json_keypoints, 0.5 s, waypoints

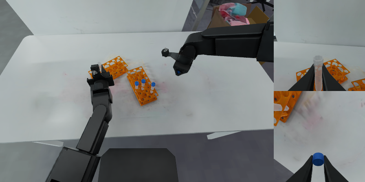R 597 -188 148, 2 -1 -100, 88 -48 3, 20. L 590 186 189, 98 19 -2, 19 -98 0, 13. Base. Camera 221 24 623, 49 -1 -87, 0 -100 1
{"right": {"points": [594.0, -186.5, 267.7, 579.3, -178.4, 147.2, 614.5, -197.6, 148.3]}, "left": {"points": [472.4, 162.9, 190.6, 593.3, 169.6, 188.7, 587.1, 201.7, 188.5]}, "base": [0.0, 0.0, 0.000]}

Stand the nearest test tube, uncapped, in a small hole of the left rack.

{"right": {"points": [604.7, -221.6, 207.2, 599.8, -215.2, 87.1, 614.1, -229.1, 87.4]}, "left": {"points": [490.9, 198.2, 165.5, 606.5, 231.6, 163.4, 599.4, 250.3, 163.5]}, "base": [-0.2, 0.0, 0.000]}
